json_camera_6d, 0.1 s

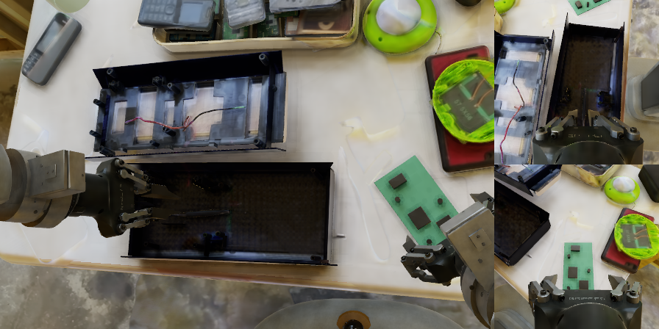R 225 62 769, -1 -23 97, 81 -57 -13, 84. L -95 53 858, 63 13 77, 7 97 -23, 18. Camera 853, -29 -21 -93
{"right": {"position": [0.225, 0.062, 0.769], "rotation": [-0.582, -0.791, -0.190, 0.813, -0.568, -0.126], "gripper": 0.084}, "left": {"position": [-0.095, 0.053, 0.858], "rotation": [0.774, -0.199, -0.601, 0.073, 0.971, -0.227], "gripper": 0.018}}

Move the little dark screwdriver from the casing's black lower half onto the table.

{"right": {"position": [0.224, 0.062, 0.771], "rotation": [-0.584, -0.791, -0.182, 0.812, -0.570, -0.124], "gripper": 0.084}, "left": {"position": [-0.090, 0.053, 0.861], "rotation": [0.786, -0.174, -0.593, 0.045, 0.973, -0.226], "gripper": 0.018}}
